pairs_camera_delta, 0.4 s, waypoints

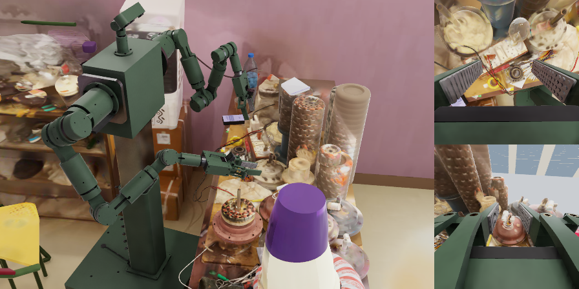R 147 94 1822, 91 14 39, 25 56 -79, 38. L 157 -140 2281, 27 86 43, -35 51 -79, 85. Camera 1389, 0 -83 -56

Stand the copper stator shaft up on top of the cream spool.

R: position x=-55 y=+30 z=-24 rotation rx=-2.2 ry=-0.9 rz=+7.7 grip=+47
